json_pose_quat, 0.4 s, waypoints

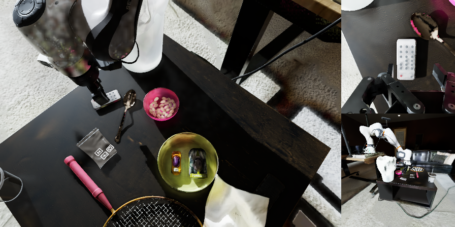R 637 -139 77, -17 -6 -98, 24 96 -10, 70. Camera 731 295 682, -30 -33 -89, -74 67 0
{"arm": {"position": [0.637, -0.139, 0.077], "rotation": [0.079, -0.127, -0.988, 0.040], "gripper": 0.070}}

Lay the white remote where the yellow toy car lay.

{"arm": {"position": [0.611, -0.146, 0.015], "rotation": [0.078, -0.127, -0.988, 0.033]}}
